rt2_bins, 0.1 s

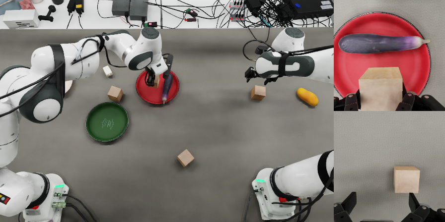R 496 -503 130, -1 -1 -100, -21 -98 1, 89. L 539 37 99, 2 1 -100, -98 22 -2, 59. Camera -55 -1 1053, 39 -3 -92, -3 -100 2

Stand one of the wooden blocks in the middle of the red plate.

0 127 121 123 128 128 128 0 128 127 120 128 128 128 200
